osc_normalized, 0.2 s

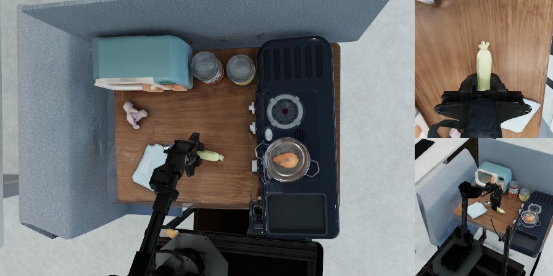R 298 -21 44, -1 0 -100, -100 8 1, 20. Camera 365 -228 892, -3 21 -98, 6 -97 -22

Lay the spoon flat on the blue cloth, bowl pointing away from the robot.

[-0.037, 0.071, 0.013, -0.001, -0.002, -0.219, 0.93]
